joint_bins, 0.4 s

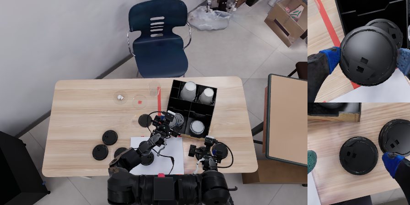R joints -27 24 -2 107 25 -22 -45, 206 -225 82, 48 -11 -87, -22 -98 0, 94. L joints -27 -11 57 81 -28 24 40, 352 -46 137, 65 -34 -68, -47 -88 0, 75. Camera -20 46 1293, 38 0 -92, -1 -100 0

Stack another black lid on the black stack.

128 128 128 128 128 128 128 255 121 143 129 109 129 127 126 169
